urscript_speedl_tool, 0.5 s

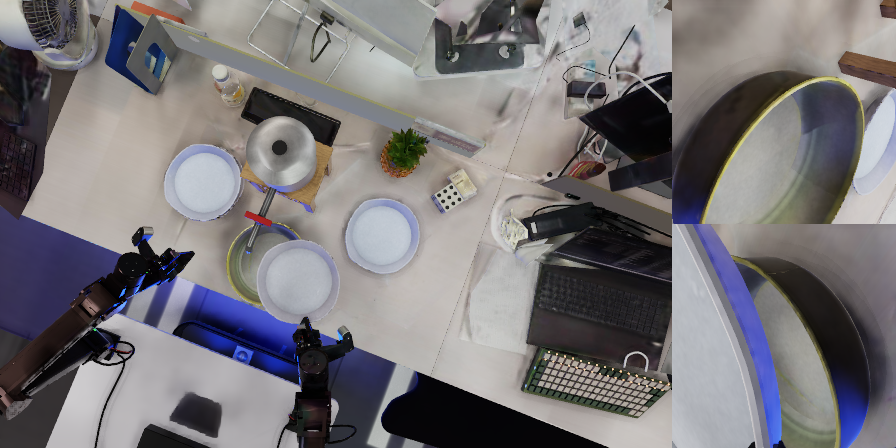R -71 1334 -145, -14 69 71, 13 72 -68, 3. L -349 1340 8, 61 70 38, 60 -72 36, 15. Camera 1514, 0 100 7, 100 0 0

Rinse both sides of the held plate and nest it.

speedl(in_tool([-0.075, 0.000, -0.043, -0.01, -0.08, -0.09]), a=5) # right
rq_move(255) # right
speedl(in_tool([-0.237, 0.103, -0.085, 0.01, -0.29, 0.31]), a=5) # left
rq_move(163) # left
